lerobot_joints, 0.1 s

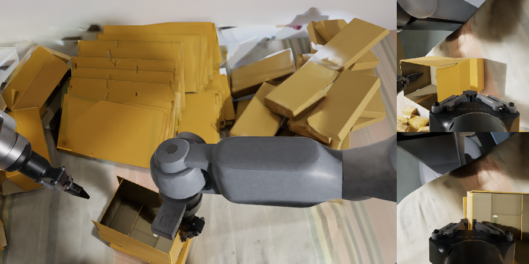R joints 26 86 -77 100 12 -8 -74, 266 85 142, -19 -1 -98, 13 99 -3, 3. L joints 99 51 -1 -108 54 -25 -46, 300 314 185, -6 -58 -81, 9 81 -58, 0. Camera 101 6 995, 46 11 -88, 23 -97 0
{"right_j1.pos": 25.7, "right_j2.pos": 85.8, "right_j3.pos": -76.6, "right_j4.pos": 100.0, "right_j5.pos": 12.4, "right_j6.pos": -8.3, "right_j7.pos": -73.7, "right_grip.pos": 3, "left_j1.pos": 98.7, "left_j2.pos": 50.6, "left_j3.pos": -1.1, "left_j4.pos": -108.0, "left_j5.pos": 54.3, "left_j6.pos": -25.1, "left_j7.pos": -46.0, "left_grip.pos": 0}

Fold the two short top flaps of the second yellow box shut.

{"right_j1.pos": 27.0, "right_j2.pos": 89.6, "right_j3.pos": -79.2, "right_j4.pos": 99.7, "right_j5.pos": 10.8, "right_j6.pos": -9.7, "right_j7.pos": -73.5, "right_grip.pos": 0, "left_j1.pos": 98.9, "left_j2.pos": 50.9, "left_j3.pos": -1.0, "left_j4.pos": -108.0, "left_j5.pos": 54.2, "left_j6.pos": -24.9, "left_j7.pos": -46.2, "left_grip.pos": 0}
